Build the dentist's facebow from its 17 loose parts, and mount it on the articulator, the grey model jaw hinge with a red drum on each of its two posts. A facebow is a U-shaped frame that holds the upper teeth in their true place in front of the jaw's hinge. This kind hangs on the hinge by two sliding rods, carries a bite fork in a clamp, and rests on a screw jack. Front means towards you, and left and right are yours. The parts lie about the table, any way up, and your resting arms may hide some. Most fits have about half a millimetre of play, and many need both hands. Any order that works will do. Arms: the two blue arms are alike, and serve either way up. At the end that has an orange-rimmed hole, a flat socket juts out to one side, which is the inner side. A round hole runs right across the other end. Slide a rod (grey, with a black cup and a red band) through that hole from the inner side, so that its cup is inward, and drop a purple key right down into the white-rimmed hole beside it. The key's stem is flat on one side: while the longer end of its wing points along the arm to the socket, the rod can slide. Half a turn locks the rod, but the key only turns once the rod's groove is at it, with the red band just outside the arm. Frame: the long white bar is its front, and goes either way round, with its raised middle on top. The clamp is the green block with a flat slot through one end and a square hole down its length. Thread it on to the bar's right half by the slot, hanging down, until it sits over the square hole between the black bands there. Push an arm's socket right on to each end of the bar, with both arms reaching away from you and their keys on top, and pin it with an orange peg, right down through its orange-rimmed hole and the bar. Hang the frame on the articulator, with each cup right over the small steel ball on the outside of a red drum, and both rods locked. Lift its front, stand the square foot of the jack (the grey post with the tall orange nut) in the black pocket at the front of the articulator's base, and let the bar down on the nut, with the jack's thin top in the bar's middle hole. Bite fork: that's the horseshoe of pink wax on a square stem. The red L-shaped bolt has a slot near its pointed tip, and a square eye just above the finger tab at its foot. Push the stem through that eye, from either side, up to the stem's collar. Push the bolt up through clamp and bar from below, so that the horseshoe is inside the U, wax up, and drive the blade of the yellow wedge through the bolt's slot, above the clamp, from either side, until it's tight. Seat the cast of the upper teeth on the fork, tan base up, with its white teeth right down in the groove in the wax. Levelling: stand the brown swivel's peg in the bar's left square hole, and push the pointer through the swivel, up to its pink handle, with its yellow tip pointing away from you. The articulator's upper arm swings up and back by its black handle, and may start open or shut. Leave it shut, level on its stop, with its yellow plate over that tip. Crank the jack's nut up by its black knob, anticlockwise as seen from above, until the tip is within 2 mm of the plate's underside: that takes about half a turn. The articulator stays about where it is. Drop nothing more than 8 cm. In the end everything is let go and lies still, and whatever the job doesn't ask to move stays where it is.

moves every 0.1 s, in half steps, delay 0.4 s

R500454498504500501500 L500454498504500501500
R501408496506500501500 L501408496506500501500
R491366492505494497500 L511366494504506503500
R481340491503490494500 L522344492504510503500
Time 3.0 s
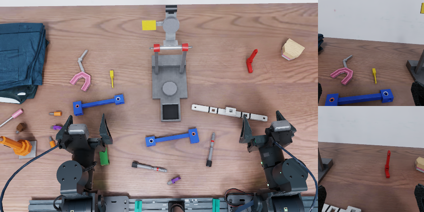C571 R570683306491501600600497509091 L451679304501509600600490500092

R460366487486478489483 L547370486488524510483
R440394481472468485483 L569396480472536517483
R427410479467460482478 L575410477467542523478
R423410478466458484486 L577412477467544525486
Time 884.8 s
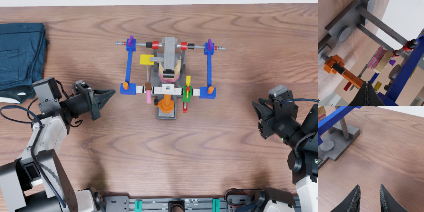C571 R567679312460542581590501544020 L466689327579527555489418556000

L537554488500490502500
L542554493498488502500
L545552496498488502500
L554548504498486502500
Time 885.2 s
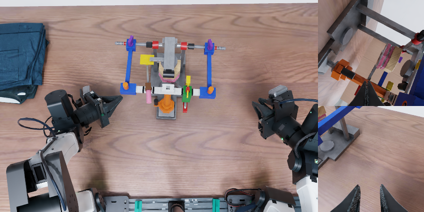C571 R567679312460542581590501544020 L472693325578522558492411545000

L559546511497484504500
L555534524497484504500
L543522534500482502500
L518514534500482502500
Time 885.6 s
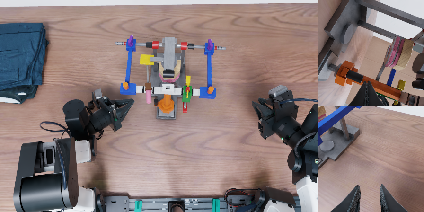C571 R567679312460542581590501544020 L482697323578518560493407536000

L501508531500484502500
L491502519501488504500
L491496506505492505500
L493496505505494505500
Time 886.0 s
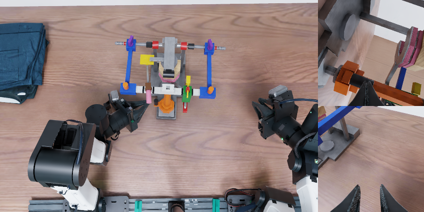C571 R567679312460542581590501544020 L492701325577517562493407535000

L495496503506496503500
L495496503506496503500
L496496501506496503500
L496498501505496505500
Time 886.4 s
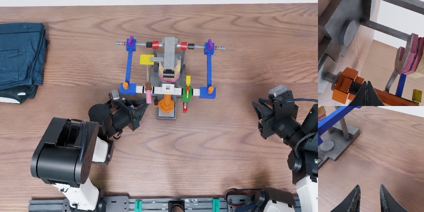C571 R567679312460542581590501544020 L491701326574518564493407535000

L496498501503496505500
L496498501503498505500
L496498501504498503500
L496498501506498503500
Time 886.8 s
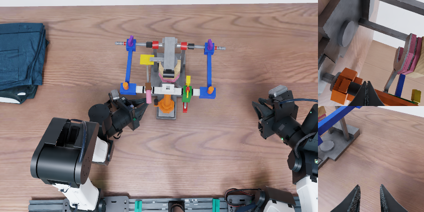C571 R567679312460542581590501544020 L491701326574518565492406534000

L495498503506496503500
L496498501505496505500
L496502501503496505500
L496502501
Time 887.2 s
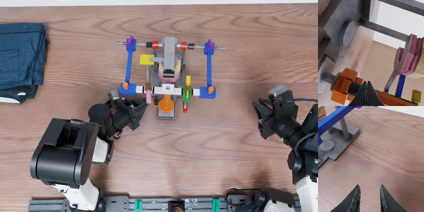C571 R567679312460542581590501544020 L491701326574518565492407535000

L503508517505496505500
L508512534507494507500
L515514541503494507500
L517510542501494504500
L516510533
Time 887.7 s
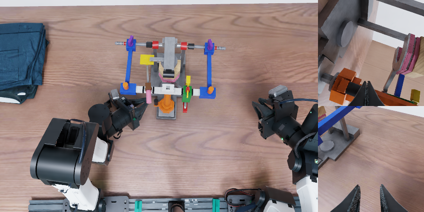C571 R567679312460542581590501544020 L491700326574517565492406534000

L513516529
L506516521500494502500
L501512516
L498508514
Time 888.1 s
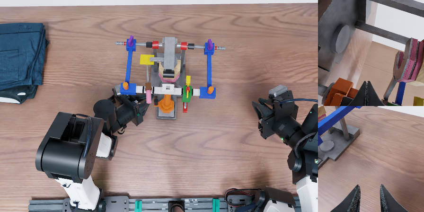C571 R567679312460542581590501544020 L495701331574517565493406532000

L498504514
L499498504502498500500
L501492496502500500500
L501492496
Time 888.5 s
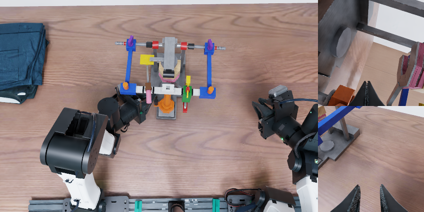C571 R567679312460542581590501544020 L496702332574518565494406533000

L500492498
L500494498
L500496498
L500496498
L500496498
L500496498
L500496498
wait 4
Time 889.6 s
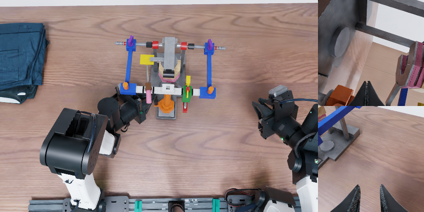C571 R567679312460542581590501544020 L496701332574517565494406533000

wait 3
L492498499502498500500
L484496497504496499500
L485494493506500501500
L487496492506504503500
L492498488506510503500
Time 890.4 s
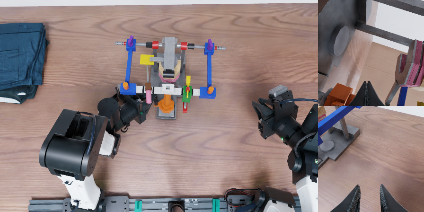C571 R567679312460542581590501544020 L496701331574518565494406533000

L495502485504514503500
L497504483502516502500
L499502482502518502500
L504492487506520501500
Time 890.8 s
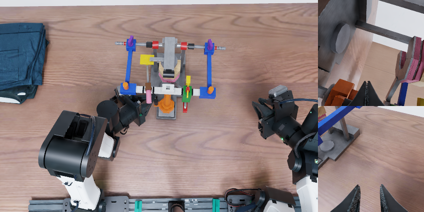C571 R567679312460542581590501544020 L495701330574517565494405531000

L510482492510522500500
L518488481506524499500
L526494468502526498500
L521496471500514502500
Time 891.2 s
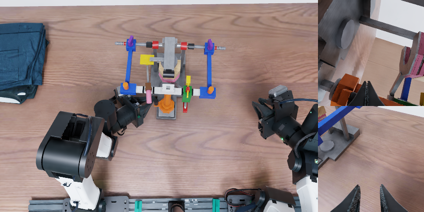C571 R567679312460542581590501544020 L495702328577519561497405533000

L519498473497504508500
L519500473492488523500
L517500475490474535500
L519484487498462542500
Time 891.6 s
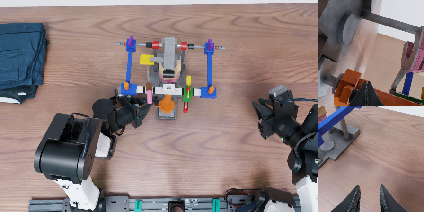C571 R567679312460542581590501544020 L495702326579520558500406533000

L518472501508454544500
L517472505512456537500
L514472515513456527500
L511482516510458514500
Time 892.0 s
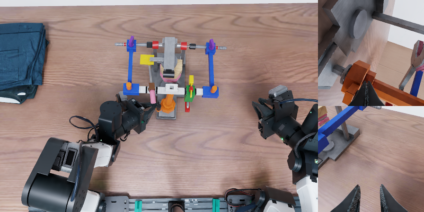C571 R567679312460542581590501544020 L497702322566538565511410542000

L511490516505458505500
L514490515506460503500
L518490513507464507500
L520490512509470518500
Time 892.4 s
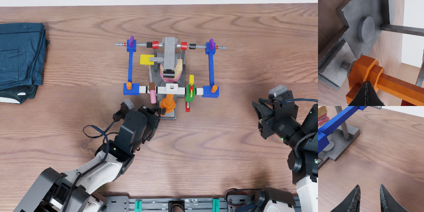C571 R567679312460542581590501544019 L500702318544547576522412542000

L523488510511478526500
L525486511511484526500
L528486513511490520500
L532486516509494508500
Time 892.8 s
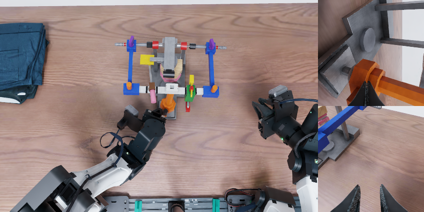C571 R567679312460542581590501544020 L501702318525548584522413544000

L536486517504496499500
L532488516
L530488514503500492500
L528490513501502494500
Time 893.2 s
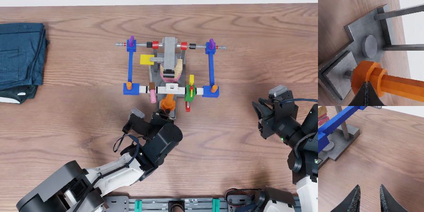C571 R567679312460542581590501544019 L502702317512547587531415542000

L526492513501502494500
L523494506499504494500
L518500499497506493500
L518500499497506493500
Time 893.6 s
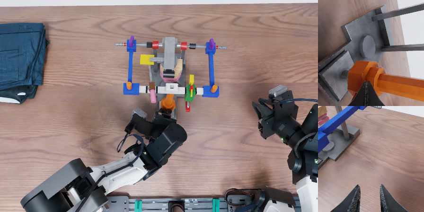C571 R567679312460542581590501544019 L503701318511547588531415542000

L518500499499506494500
L518498499499506494500
L516500501499504494500
L516500501499506494500
L516500501499506494500
L516500499499506494500
L516500501499504494500
L516500501499504494500
L516500501499504494500
L516500501499504494500
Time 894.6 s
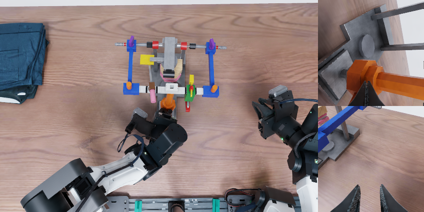C571 R567679312460542581590501544019 L503701318511547588531414542000

L516500501499504494500
L516500501499504494500
L516500501499504494500
L505498505499502494500
L492496511499500494500
L486498512501500496500
L484498507500504500500
L479498506
L475498506
L474500508
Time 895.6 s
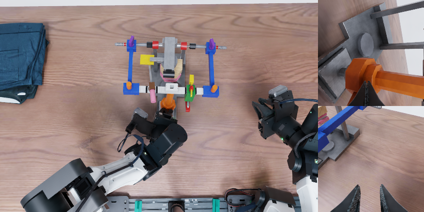C571 R567679312460542581590501544019 L504701318513546588529414541000

L472502507
L475498493501496504500
L477494482501494504500
L478488476501494504500
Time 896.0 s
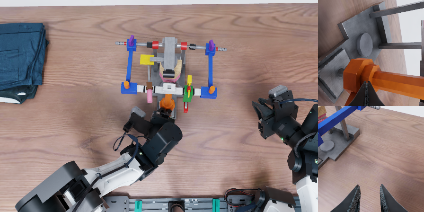C571 R567679312460542581590501544019 L503700318516546587529413541000

L476488473501492504500
L477492484501492504500
L479498494501490504500
L480504500501492504500
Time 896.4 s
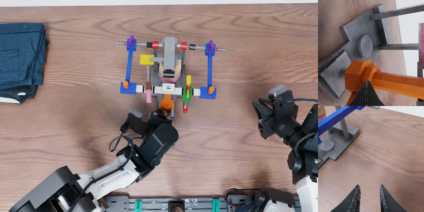C571 R567679312460542581590501544019 L501699316517547587529413541000

L482506501501492506500
L486506501499494504500
L490506500499496504500
L490506500
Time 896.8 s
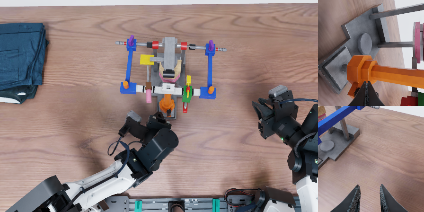C571 R567679312460542581590501544019 L500697313516546587529413541000

L490508500
L490506500
L490508500
L490506500
L488508500
L487508502
L488508500
L488508500
L487506502
L487506502
L488506500
L487506502
L479512506499492506500
L470518511498488510500
L470518509498488510500
L474518508498490510500
L483510503499494506500
L494504499500498502500
L492504499
L490504500
L489504502
L490506500
L490504500
L487506502
L489506502
L490506500
L490504500
L489504502
L489504502
L489504502
L489504502
L462504499498498502500
L435502499496498501500
L415496497491502494500
L412494494488510490500
L422492494486516485500
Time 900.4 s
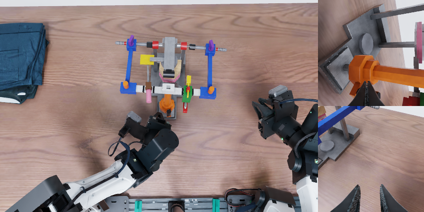C571 R567679312460542581590501544019 L500698313517547587528413541000

L438490493485522483500
L457472504487528479500
L467452512492532476500
L474446520490534474500
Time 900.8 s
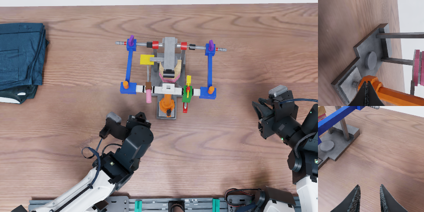C571 R567679312460542581590501544019 L482695313516549586520413546000

L479440525489536470500
L479440529484540465500
L476440532481542458500
L484426544484542452500
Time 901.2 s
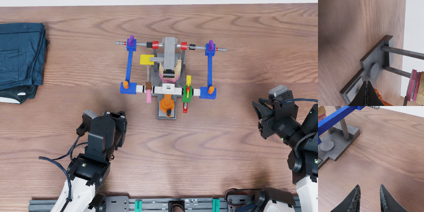C571 R567679312460542581590501544019 L469693314525555580512416554000

L491416551489542447500
L504414558489540447500
L509414563491534448500
L534412573490532445500
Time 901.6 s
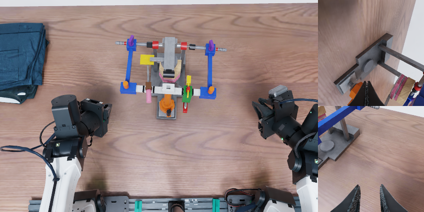C571 R567679312460542581590501544019 L461688319544561566501427568000

L553414579486528445500
L571422578486524451500
L585430570488520455500
L578446551486514463500
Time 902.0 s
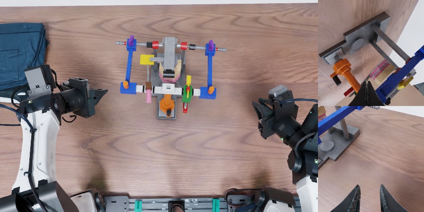C571 R567679312460542581590501544019 L461678329569554548493439579000

L564462538485508471500
L537476523487504479500
L518486515490500486500
L506488501494500491500
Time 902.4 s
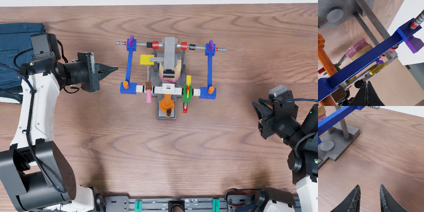C571 R567679312460542581590501544019 L473668340583542537491445583000

L506490489495500493500
L506490489497502493500
L506492489497502493500
L508490491499502494500
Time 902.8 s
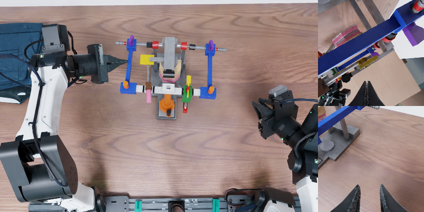C571 R567679312460542581590501544019 L477667342586538535488449585000

L508490491499502494500
L506488491499502494500
L505486493501502494500
L505486493501502494500
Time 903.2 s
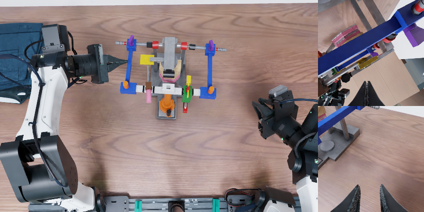C571 R567679312460542581590501544019 L477667342586538534488450586000

L505486493501502494500
L505486493
L505486493
L505488495
L505492497
hold
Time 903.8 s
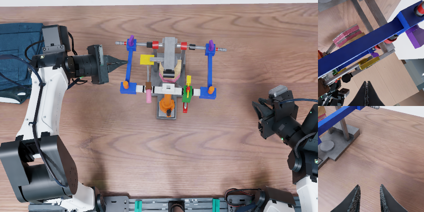C571 R567679312460542581590501544019 L477667341586538534487451586000

hold
hold
R511496496502502500524 L470502495500494500500
R522492492502504500524 L441502489502488502500
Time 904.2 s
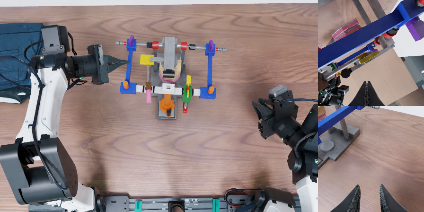C571 R567679312460542581590501544019 L477665341587536534487451586000

R524490488504502499535 L422502484502484502500
R520486489504498499524 L413502486506482503500
R516484489504496499535 L417502485506484503500
R514482490504496499524 L422502484506486501500
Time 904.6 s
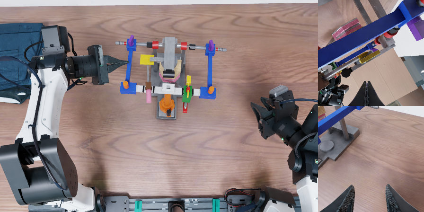C571 R569679311461542582591501542043 L475666340587536534485453587000

R514484492504494499511 L425492489509488504530
R514486492504494499500 L430482495515490507530
R514486492504494499500 L453480504515494507540
R512484490507494497500 L470480509515498507540
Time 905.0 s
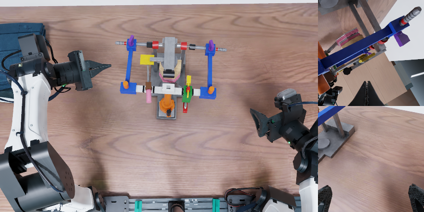C571 R573679309463543582591502540089 L462666337582537543476453585000

R507486495507494497500 L484484507509500504540
R500488498504494499500 L484486507508498503530
R492490501504492499500 L493496505504500501515
R489492502502492500500 L502506500498500500505
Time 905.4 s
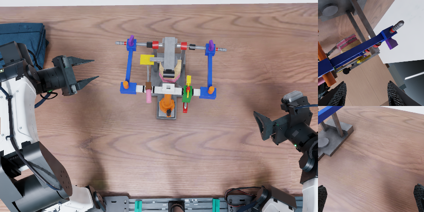C571 R576678307463542582591502540089 L455665336580536548473451583061

R491494503502494500500 L502506500
R493492503 L498506500
R494494501 L496504499
R494492501 L496502499
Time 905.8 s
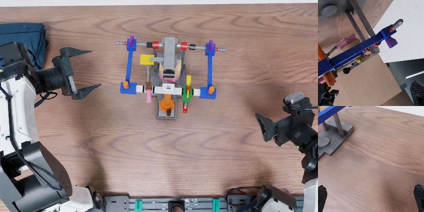C571 R576677307461542582591501542089 L455665336580536548473450583090

R494492501 L496502499
R494492501 L496502501
R494494501 L496502501
R494494501 L496502501
R496494501 L496502501
R496494501 L496502501
R496494501 L496502501
R496494501 L496502501
R496496501 L496502501
R496496501
R496498501
R496498501
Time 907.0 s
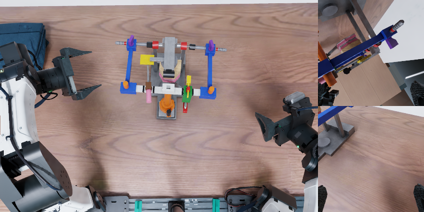C571 R576677307461541582591501543089 L455666335580536548473451583090

R496498501
R496498501
R496498501
hold
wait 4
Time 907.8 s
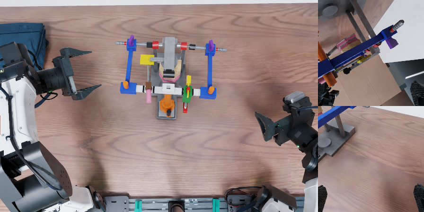C571 R575677307460541582590501543089 L455666335580536548473451583090

hold
hold
hold
hold
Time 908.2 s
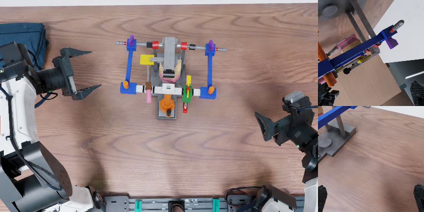C571 R575676307460541582590501544089 L455666335580536548473451583090

hold
hold
hold
hold
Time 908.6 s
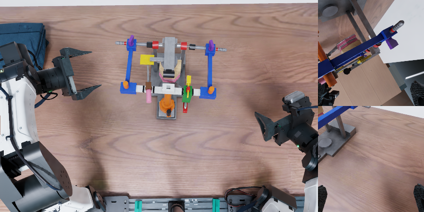C571 R575676307460541582590501544089 L455666335580537548473451583090

hold
hold
hold
hold
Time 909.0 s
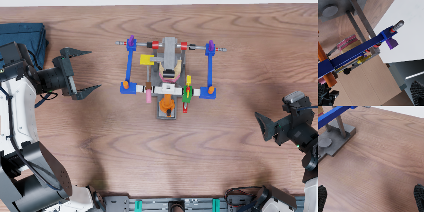C571 R575676307460541582590501544089 L455666335580537548473451583090

done
